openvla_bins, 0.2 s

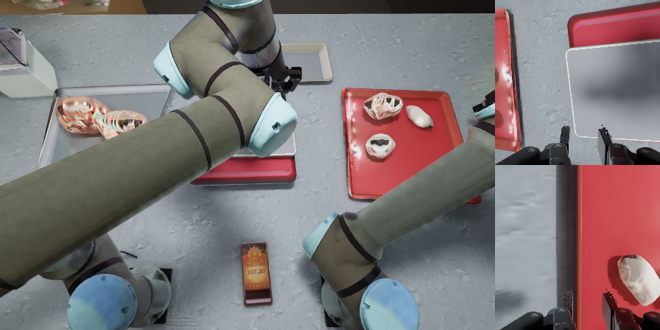R 775 -184 794, -43 32 85, -90 -23 -37, 31. L 73 -174 596, 29 21 93, -95 2 30, 30. Camera 767, -1 -39 -92

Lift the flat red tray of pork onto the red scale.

129 129 127 128 128 128 88 161 126 142 122 134 128 87
